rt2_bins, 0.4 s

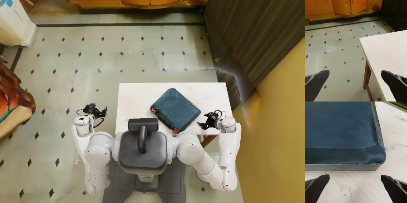R 279 -395 79, 48 46 -74, 69 -72 0, 81. L 351 312 167, 78 -20 -59, -26 -97 -2, 82. Camera -199 -28 1311, 45 -1 -89, -1 -100 1

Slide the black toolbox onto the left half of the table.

0 128 130 119 128 128 128 2 128 128 128 128 128 128 0
